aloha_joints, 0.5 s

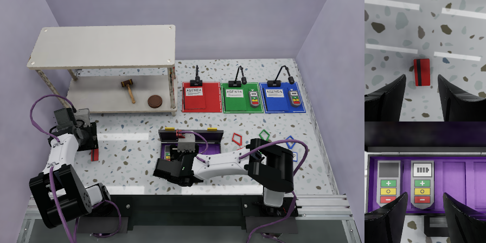R joints 79 103 60 -33 53 72, 182 5 60, 81 -1 -59, -1 -100 0, 51. L joints 22 69 37 -31 7 13, 231 388 59, 46 6 -89, 14 -99 0, 50. Camera -176 -5 964, 49 2 -87, 0 -100 -2
[0.391, 1.207, 0.651, -0.545, 0.118, 0.225, 0.58, 1.381, 1.792, 1.055, -0.573, 0.923, 1.250, 0.59]

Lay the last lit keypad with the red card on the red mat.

[0.391, 1.207, 0.651, -0.545, 0.118, 0.225, 0.58, 1.395, 1.809, 1.080, -0.591, 0.967, 1.255, 0.60]
